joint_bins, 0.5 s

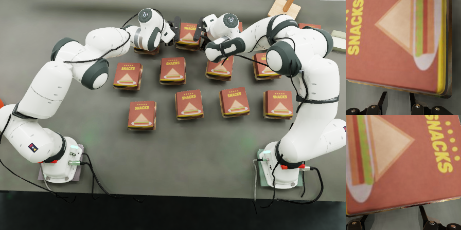R joints 19 43 8 -107 -6 172 -46, 634 -164 36, 31 25 -92, 93 -26 25, 64. L joints -42 59 4 -76 -22 162 75, 665 -1 37, 31 -36 -88, -94 3 -34, 34. Camera -222 -20 1242, 33 1 -94, 3 -100 0

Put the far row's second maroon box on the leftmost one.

129 123 128 127 129 124 128 182 126 124 130 127 128 125 126 97
